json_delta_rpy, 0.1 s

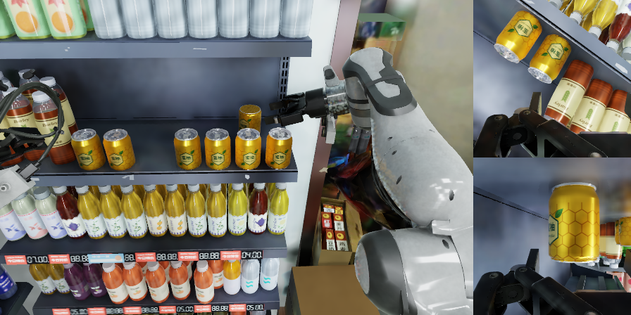R 677 65 83, 4 94 -34, -100 5 1, 88. L 281 490 142, 81 17 -57, -48 74 -46, 89. Camera -108 2 474, 81 16 -57, 19 -98 0

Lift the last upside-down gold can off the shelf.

{"right": {"position": {"x": -0.3, "y": 10.6, "z": -3.5}, "grip": 1.00}}
